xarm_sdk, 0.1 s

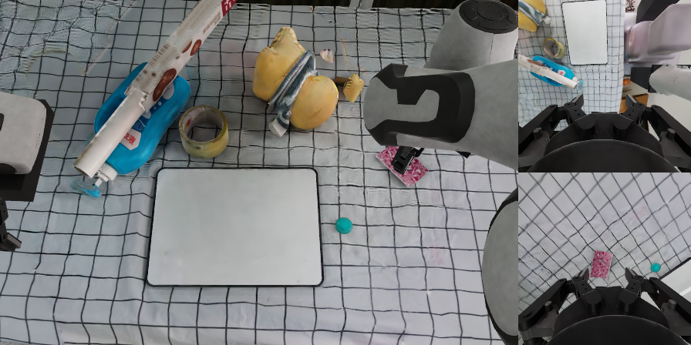R 557 -285 84, -1 0 -100, -80 60 1, 74. L 332 245 323, 2 0 -100, -100 0 -2, 85. Camera 118 -39 869, 44 2 -90, 5 -100 0
right.set_servo_cartesian([557.1, -285.1, 84.3, 179.3, -0.2, -127.1])
right.set_gripper_position(743)
left.set_servo_cartesian([332.2, 244.5, 323.2, -178.9, 0.1, -89.8])
left.set_gripper_position(849)

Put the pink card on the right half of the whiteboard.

right.set_servo_cartesian([573.0, -288.7, 59.7, 179.8, 0.0, -130.6])
right.set_gripper_position(740)
